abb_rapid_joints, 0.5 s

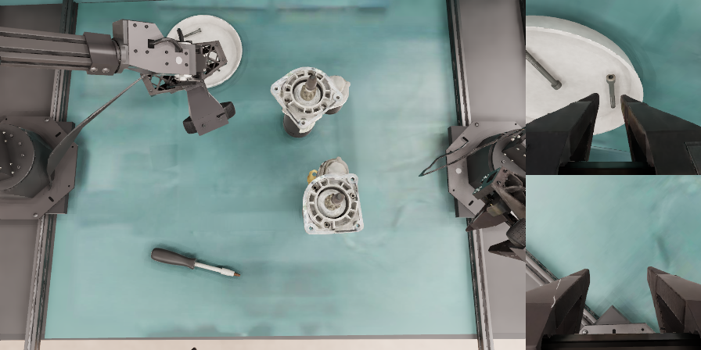R joints 46 -49 51 0 64 1, -139 -327 201, -29 30 -91, 71 71 1, 39. L joints 19 13 24 27 59 67, 191 158 55, 35 17 -92, -44 90 0, 14. Camera -164 13 799, 19 -2 -98, 1 -100 2
T_ROB_R: MoveAbsJ [46.1,-49.0,50.6,-0.3,63.6,1.0], vmax, fine, tool0;
T_ROB_R: g_MoveTo 38.8;
T_ROB_L: MoveAbsJ [18.8,12.5,24.3,27.0,59.2,67.2], vmax, fine, tool0;
T_ROB_L: g_MoveTo 14.3;

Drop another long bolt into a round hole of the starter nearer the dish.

T_ROB_R: MoveAbsJ [46.1,-48.9,50.6,-0.3,63.6,1.0], vmax, fine, tool0;
T_ROB_R: g_MoveTo 40.2;
T_ROB_L: MoveAbsJ [20.5,12.4,24.4,27.1,59.1,67.4], vmax, fine, tool0;
T_ROB_L: g_MoveTo 13.2;
